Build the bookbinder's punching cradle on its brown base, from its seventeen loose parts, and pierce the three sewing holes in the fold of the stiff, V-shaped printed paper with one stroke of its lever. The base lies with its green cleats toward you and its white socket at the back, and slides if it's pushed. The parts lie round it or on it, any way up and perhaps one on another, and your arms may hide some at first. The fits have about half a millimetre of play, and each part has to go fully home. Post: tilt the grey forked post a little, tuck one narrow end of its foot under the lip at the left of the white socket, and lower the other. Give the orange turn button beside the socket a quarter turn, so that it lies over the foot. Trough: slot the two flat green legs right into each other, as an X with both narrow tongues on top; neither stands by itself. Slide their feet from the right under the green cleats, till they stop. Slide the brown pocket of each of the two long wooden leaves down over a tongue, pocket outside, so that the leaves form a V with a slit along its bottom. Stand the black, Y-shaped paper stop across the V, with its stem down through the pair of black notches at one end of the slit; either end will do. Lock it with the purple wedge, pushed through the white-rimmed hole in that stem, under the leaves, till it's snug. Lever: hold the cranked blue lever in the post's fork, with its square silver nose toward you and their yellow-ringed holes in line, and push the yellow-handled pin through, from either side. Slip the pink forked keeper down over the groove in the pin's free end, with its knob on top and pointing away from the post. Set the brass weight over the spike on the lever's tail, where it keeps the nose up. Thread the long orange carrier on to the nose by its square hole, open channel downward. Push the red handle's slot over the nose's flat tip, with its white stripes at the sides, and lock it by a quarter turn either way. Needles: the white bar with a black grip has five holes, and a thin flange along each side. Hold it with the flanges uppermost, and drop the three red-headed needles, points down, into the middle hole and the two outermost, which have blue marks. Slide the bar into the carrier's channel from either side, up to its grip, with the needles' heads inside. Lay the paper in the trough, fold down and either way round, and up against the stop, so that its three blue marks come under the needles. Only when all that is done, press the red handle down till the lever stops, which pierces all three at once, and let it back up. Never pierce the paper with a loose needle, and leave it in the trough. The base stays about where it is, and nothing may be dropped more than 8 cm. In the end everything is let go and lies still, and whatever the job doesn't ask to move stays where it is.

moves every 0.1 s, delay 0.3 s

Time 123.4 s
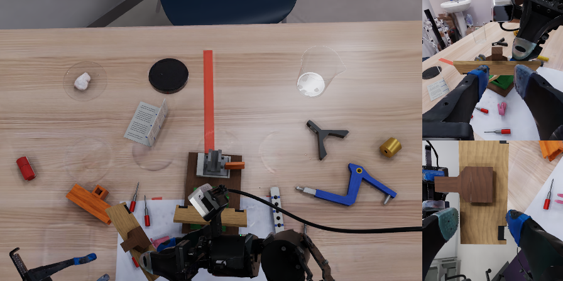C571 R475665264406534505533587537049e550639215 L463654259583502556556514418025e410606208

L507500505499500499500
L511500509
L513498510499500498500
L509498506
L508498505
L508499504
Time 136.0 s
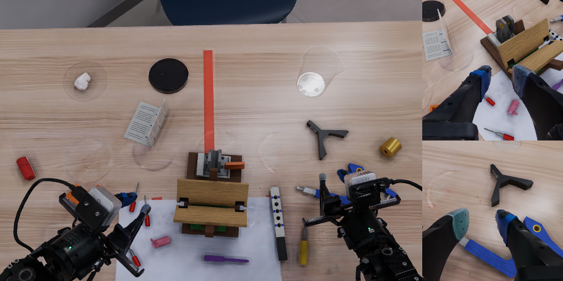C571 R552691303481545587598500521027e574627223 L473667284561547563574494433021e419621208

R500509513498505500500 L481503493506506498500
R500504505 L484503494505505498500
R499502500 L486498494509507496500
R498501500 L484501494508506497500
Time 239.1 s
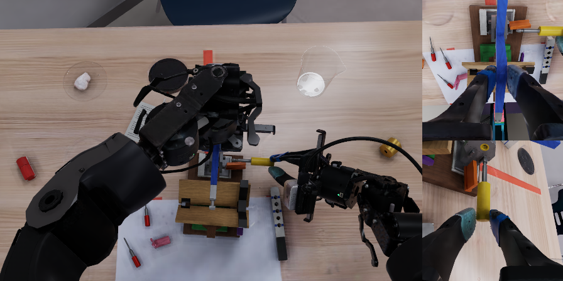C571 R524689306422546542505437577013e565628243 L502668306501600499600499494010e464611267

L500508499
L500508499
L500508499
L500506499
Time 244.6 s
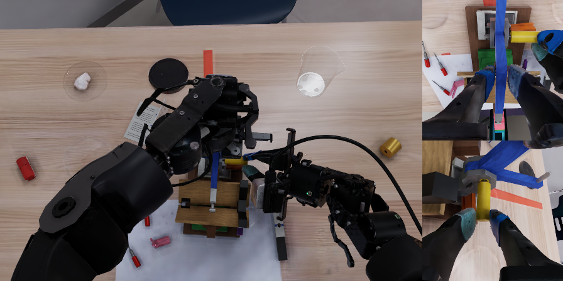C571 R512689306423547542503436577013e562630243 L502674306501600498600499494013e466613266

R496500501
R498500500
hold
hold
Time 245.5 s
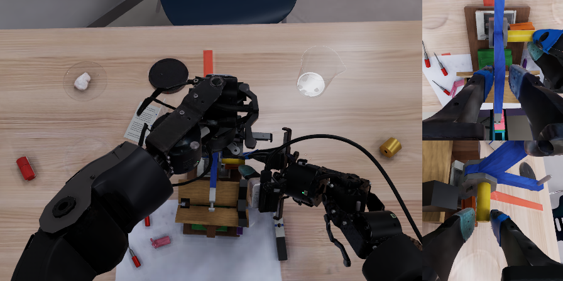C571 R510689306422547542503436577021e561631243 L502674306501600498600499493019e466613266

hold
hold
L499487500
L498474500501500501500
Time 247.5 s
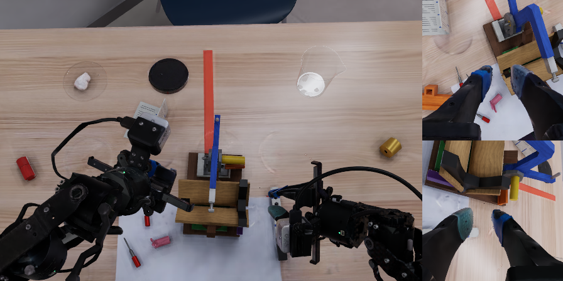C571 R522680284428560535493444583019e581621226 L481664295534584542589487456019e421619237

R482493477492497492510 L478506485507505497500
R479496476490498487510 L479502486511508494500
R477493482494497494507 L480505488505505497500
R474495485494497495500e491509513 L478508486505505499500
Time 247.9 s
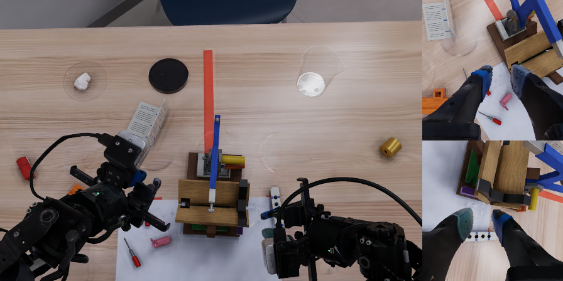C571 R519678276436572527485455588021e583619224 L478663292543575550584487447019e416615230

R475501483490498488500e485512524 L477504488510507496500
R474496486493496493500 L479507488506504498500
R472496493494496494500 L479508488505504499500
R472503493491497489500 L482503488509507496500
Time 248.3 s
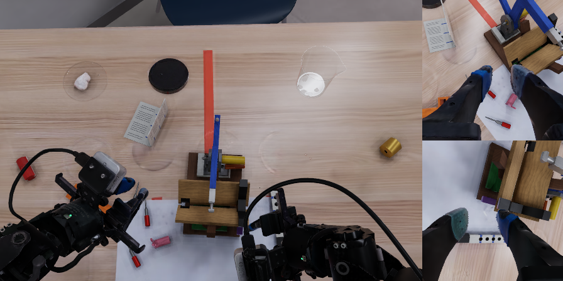C571 R511679268450586514478472593029e578623227 L472662288557561556575490435019e411608223

R468500493493497493500 L480505489506505497500
R472503502495498493500 L481507488504504498500
R471508508495499492500e465504532 L484504489507505497500
R463507510494498493500e459500537 L482505488508506497500
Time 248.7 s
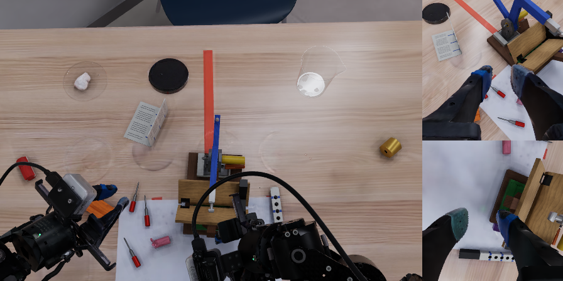C571 R498678264458591503471483594029e567629237 L465662285563551558570494429019e409604219

R480505507497498495500 L487506491503504498500
R481505510498499495500 L487505492503503498500
R477509511496499494500e468493522 L486502491507505496500
R469506512496499496500e463490524 L484504489507505496500
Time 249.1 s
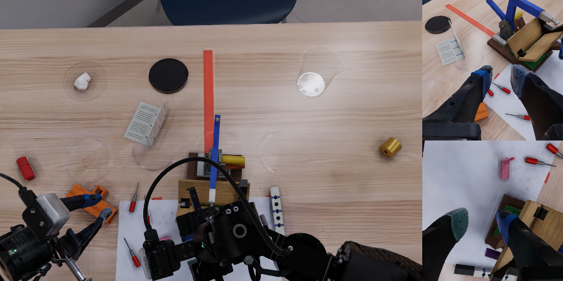C571 R488680266466594497469492595029e555630247 L461662282570542558565498424019e408602218

R483504510498500497500 L490505492503503498500
R490509505498500498500 L490504492505504497500
R489512501 L489501491508506495500
R489512500498499498500 L486504492507505496500
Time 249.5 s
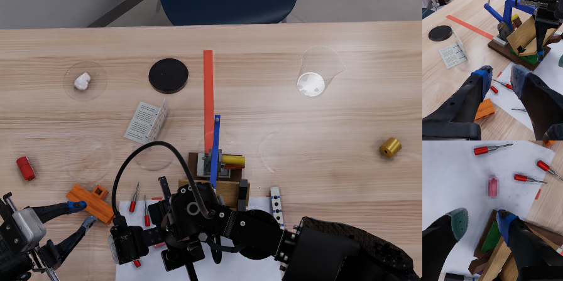C571 R479683271472596493468498595029e543628254 L455662279575533557559503420019e408603218

R493507499 L491503495504503497500
R497503500 L493502496503502498500
L494501496504503498500
L493502496504503498500
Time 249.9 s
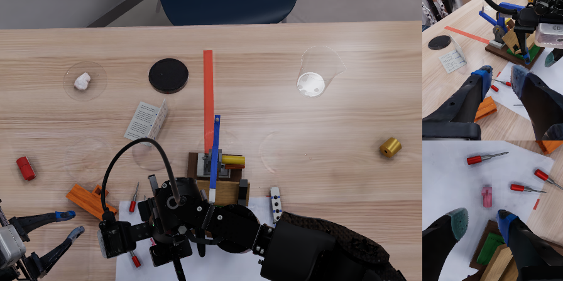C571 R475687271474596490468501595029e538628255 L451662276581523554553508416019e410606218

R498499499 L494502496504503497500
R498499499 L494501496504502497500
L494501497504502498500
L496501498503502499500
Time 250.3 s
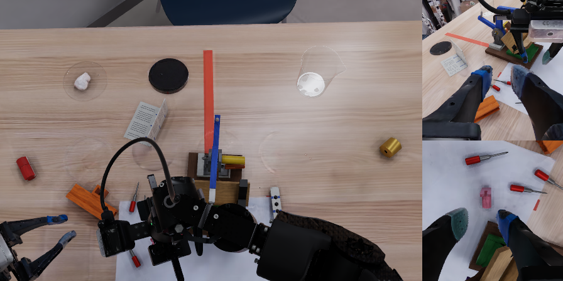C571 R475687271474596490468501595029e537628255 L448662274584517551550512414019e411609219

L498501499
hold
hold
hold
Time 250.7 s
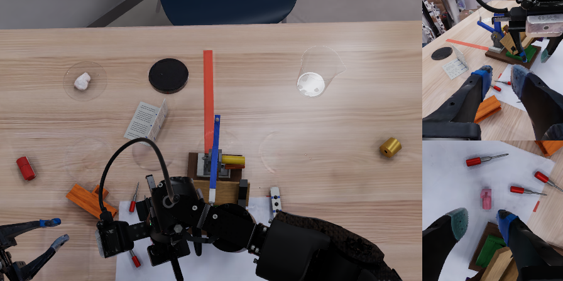C571 R475687271474596490468501595029e537628255 L446662273585513550549514414019e412611220

hold
hold
hold
hold
R499509500
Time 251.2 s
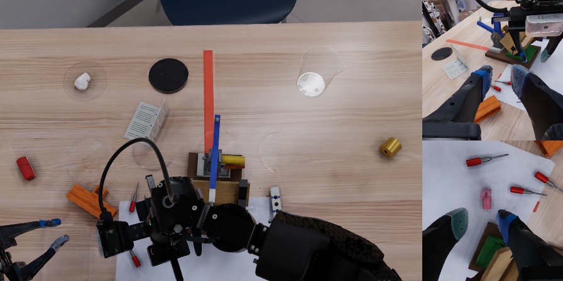C571 R475687271474596490468501595029e536628255 L446662273586513550548514414019e412611220

R497515500
R498517499
R499511497
R499510496500500499500
R499510497
R498510496
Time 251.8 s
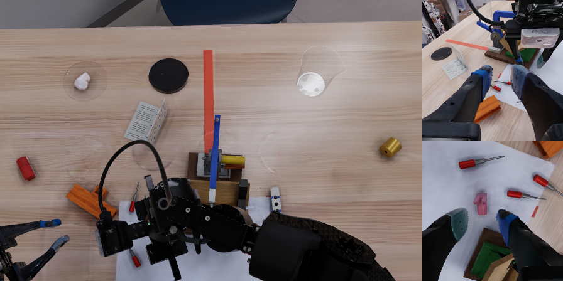C571 R474691272474596491468500595029e534628255 L446662273586513550548514414019e412611220

R499509497
R499507497
R499507498
R499508498
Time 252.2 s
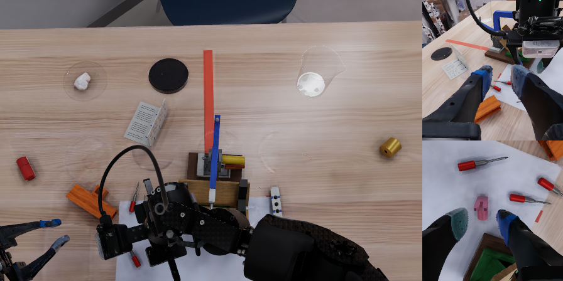C571 R473695271474596491467500594029e533628254 L446662273586513550548514414019e412611220

R499507497
R500504497
R500502498
R499501498500501500477
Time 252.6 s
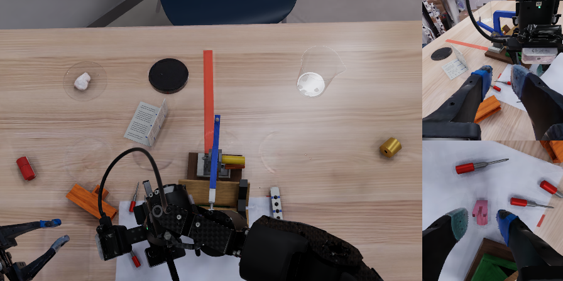C571 R473697271475596491467500594029e531628254 L446662273586513550548514414019e412611220

R499501498500501500477
R499501498500501500488
R500501498499500500494
R500501498499500500494
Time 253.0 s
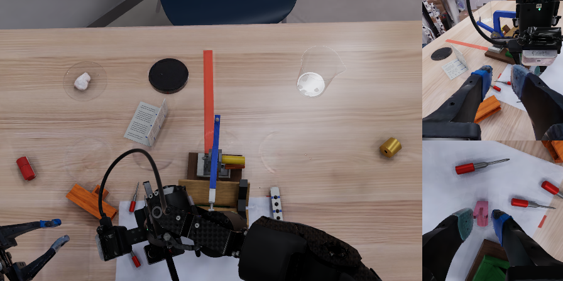C571 R472697271475596491467500595013e531628253 L446662273586513550548514414019e412611220

R500501499500500500494e500503495
R501501499e500503496
R501501498
hold
hold
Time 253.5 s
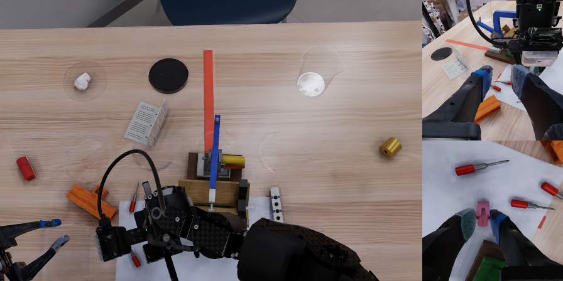C571 R472697271474596491467500594013e531628253 L446662273586513550548514414019e412611220

hold
R502488501500501500490 L506501496496496494500
R503475502 L512501492492493489500
R506468503496505505490 L517504486489492486500
R509469501493510508490 L517504485488492485500
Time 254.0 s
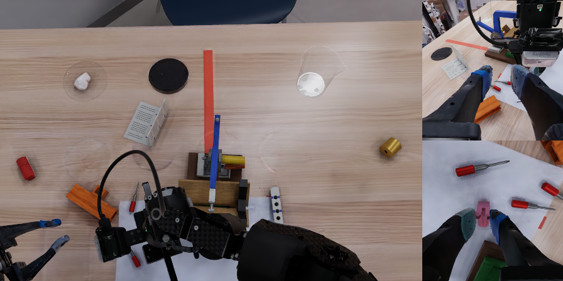C571 R472697271475596491467500595013e532629253 L446662273585512551550514414019e412611220

R517474504492513508490 L517505484488492486500
R515476502491513510490e534495503 L517505483488492486500
R514477502491514510490e533493503 L517504483488491486500
R515478505493513509490 L516504484489491486500
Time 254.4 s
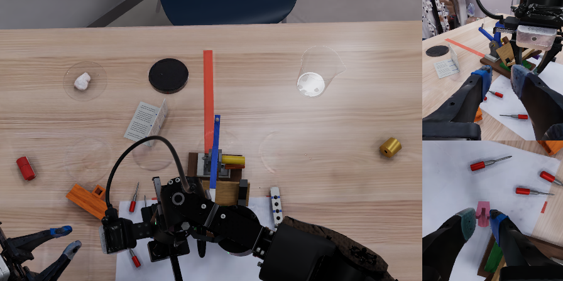C571 R476686269468594485476507597013e539630252 L451662270580503560560494420019e412613217

R512478505493513509490 L517504484489492486508
R511480504492513509490 L516505485489492486508
R509481502491513510490 L516504485489491485506
R508482502491514510490e523494495 L516504485488491485500
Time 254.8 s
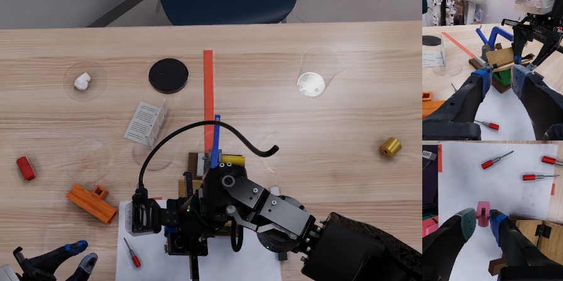C571 R482677269451585479495521598013e552628251 L458663265571497571567469432023e414615212

R507483503491514510490e521493495 L517503485488491485500
R507485503492513508490 L517503485489491486500
R504486504492513509490 L517503485489491485500
R503487503491513510490 L517503485488492485500
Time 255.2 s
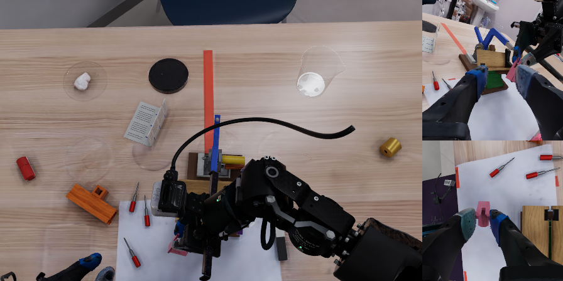C571 R484671269438575477508535593013e560628248 L462664262562494579567450444028e416617209

R502489503491514509490 L517503486489491485500
R501490503491514509490 L516503486489491485500e513508482
R499491502491514509490 L516502486489491484500
R499492503491514509490 L514502487489490485500
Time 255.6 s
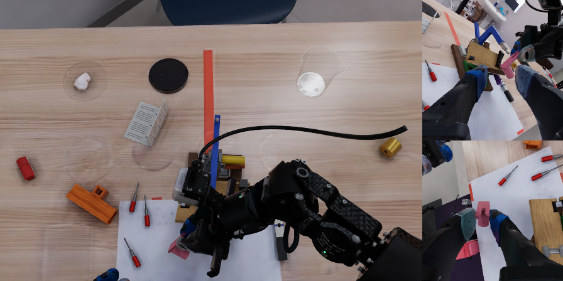C571 R486667269426564480519549585013e565627245 L468665258550495586562432460028e420620204

R496493502491513509490 L515502495491492488500
R495494503491513509490 L516501504493494490500
R493496503490514510490e493512479 L510500505497497494500
R493497503490514509490e490513476 L505499502
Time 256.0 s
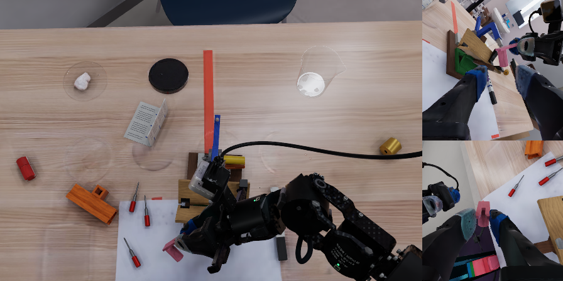C571 R485664269414550487527566570013e567629238 L474666253537499593550416479028e424623199

R489498502490514510490
R489499502490514510490
R490500503491513508490
R492501503493510506490e484510481
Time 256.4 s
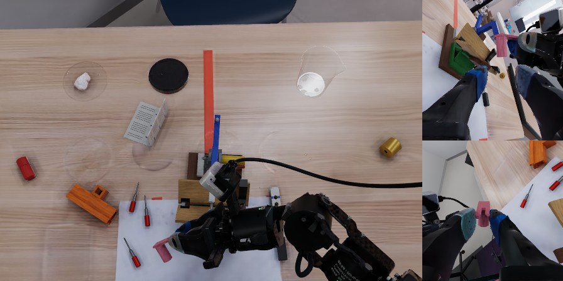C571 R482663269407537498530578554013e565633231 L477666254535500594545413483028e427624198

R492500503494509506490e482510481
R495500503496506504490
R500500502497505503490
R503498504497506503490
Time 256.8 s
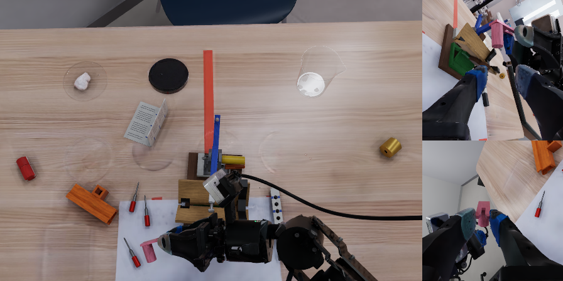C571 R478663269404528507529586541013e562635225 L477666254535500594545413483028e427625198

R505497501498504502490e493503486
R507496501e492503487
R505495502
R502496503
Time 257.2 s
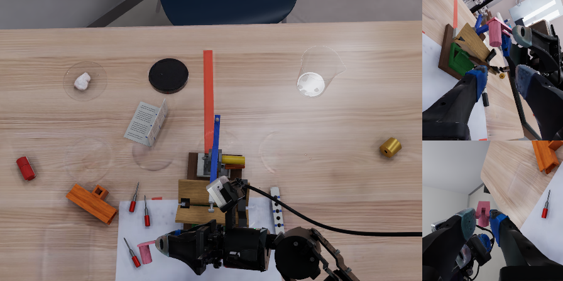C571 R478663268404526512528590534013e560637221 L477666254535500594545413483028e427625198

R500497502
R500497503
R500497503
R500497503
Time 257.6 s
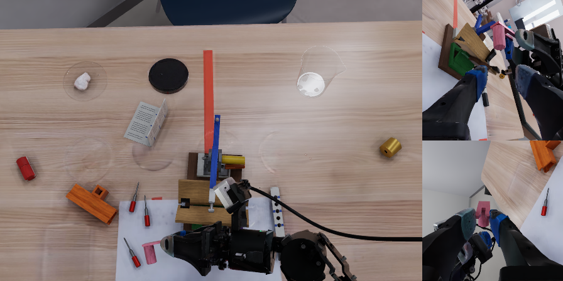C571 R480663268404525513528590533013e558637218 L477666254535500594545413483028e427625198

R500497502
R500498501
hold
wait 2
L501499508497500502500
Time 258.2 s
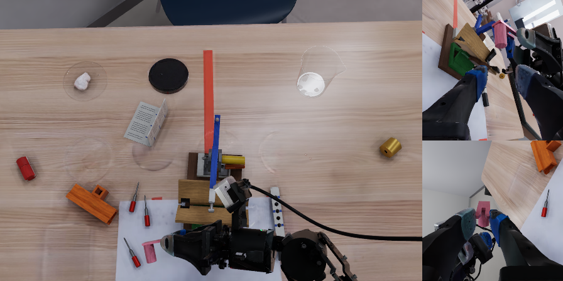C571 R480662269404525513528590533013e558637217 L477666254535500594545413483028e427624198

L503499514495501502500
L503495515497501502500
L501497514
L501498511
L501499510
L502499509
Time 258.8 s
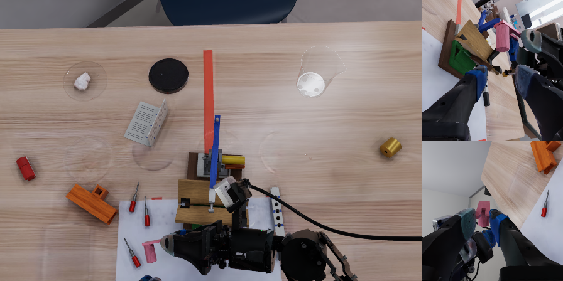C571 R480662269404525513528590534013e558637217 L478666258536506593546412488028e425624199

L501498507
L501499507
L501500508
L501500507
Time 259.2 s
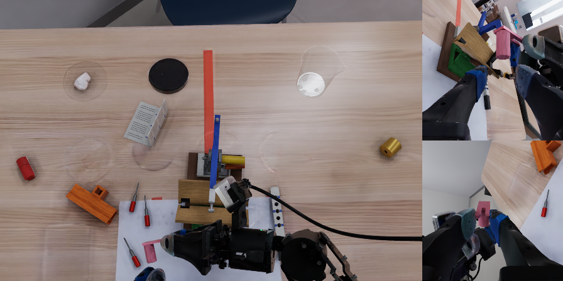C571 R480662269404525513528590534013e558637217 L479666261536507593547413488028e426625200

L499499505
L499499502
L498500502500500501478
L498500502500500501478
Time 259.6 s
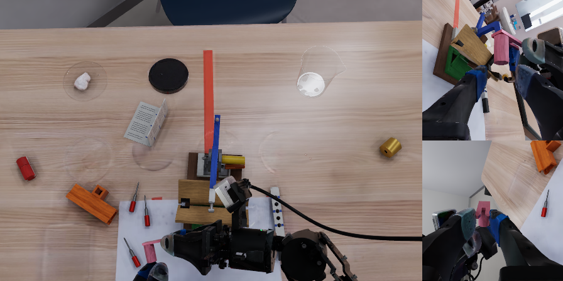C571 R480662269404525513528590534013e558637217 L480666263536506593546412488028e426625201

L498500502500500501489
L498500501500500500494
L498500501500499500494
L499500501500499500494
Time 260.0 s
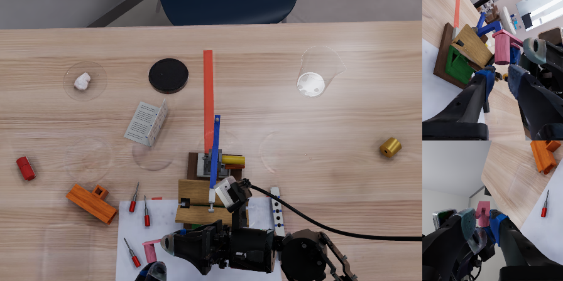C571 R480662269404525513528590534013e558637217 L480666263536507593547412488013e426626201

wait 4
R500500500500500500514
R500500500500500500514
R500500500500500500511
L502499498
L501499499
hold
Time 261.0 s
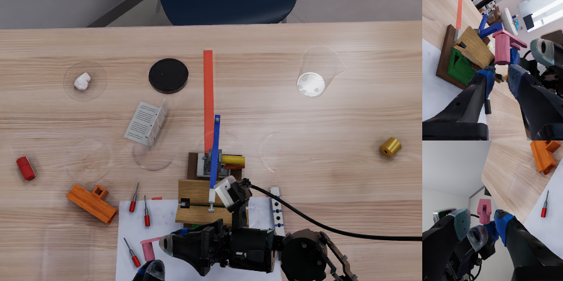C571 R480662269404525513528590534025e558637217 L479666264535507593547413489013e426625201

hold
R512497499 L498501505504505506490
R525494497 L494502511508508513490
R535497500508500498500 L490503516511509516490
R537501501514499496500e514492486 L489502518511508516490
R536502502517499495500e511493487 L490502519511508515490
